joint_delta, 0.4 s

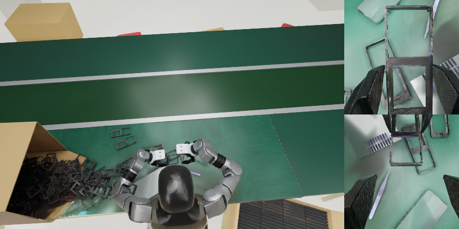R joints -60 -50 34 -23 11 61 71, 274 -50 144, 11 53 -84, 99 0 13, 72. L joints -41 43 -27 -6 -5 29 -69, 281 38 81, 8 -71 -69, -99 1 -12, 51. Camera -130 23 1117, 57 -3 -82, -8 -100 -1

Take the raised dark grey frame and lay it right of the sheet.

R500504502501498501497499 L497500503500501502501489
